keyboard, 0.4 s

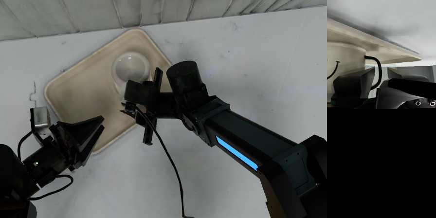R -87 713 207, -85 50 13, -15 0 -99, 25. L -123 591 133, 71 25 66, -13 97 -22, 37. Camera 759, 0 96 27, 100 0 0

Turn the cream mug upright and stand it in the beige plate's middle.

R> d11 r6 s2
